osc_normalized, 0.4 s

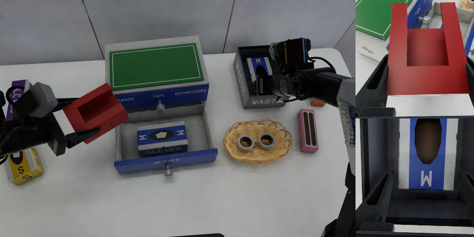R 473 -288 63, 58 2 -82, 3 -100 0, 77. L 312 167 212, 50 -75 -43, -85 -52 -8, 76. Camera 43 -8 686, 47 -2 -88, -5 -100 0

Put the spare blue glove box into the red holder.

[-0.020, 0.012, 0.336, -0.001, 0.019, 0.011, -0.60, 0.000, 0.000, 0.000, 0.000, 0.000, 0.000, -0.32]
